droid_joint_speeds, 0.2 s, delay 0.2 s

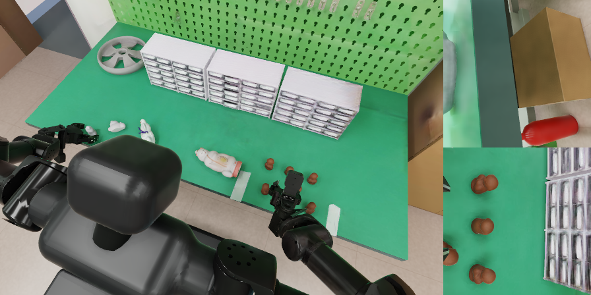R joints -45 -88 91 -135 -85 -3 -45, 393 -299 149, 77 3 -64, 3 -100 0, 55. L joints -1 77 -52 -59 -101 19 29, 372 621 17, 75 -18 -63, 22 97 0, 100. Camera -16 -218 1040, 46 20 -87, 39 -92 0

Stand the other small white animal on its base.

[0.00, 0.00, 0.00, 0.00, 0.00, 0.00, 0.00, 0.48, 0.31, 0.42, -0.04, -0.42, 0.32, 0.20, -0.09, 0.07]
